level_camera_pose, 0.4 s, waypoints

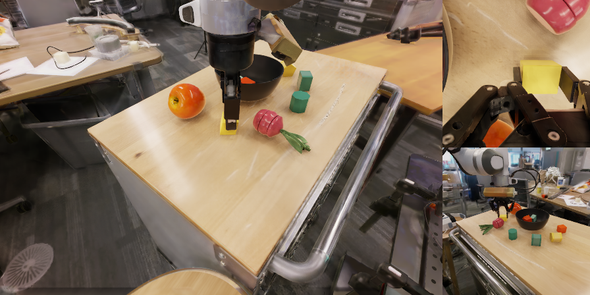R 11 269 360, 0 100 0, -1 0 -100, 46. Camera 299, -2 70 71, 100 3 0
R503567340500600500499500400046

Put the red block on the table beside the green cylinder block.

R503567340500600501498501400058
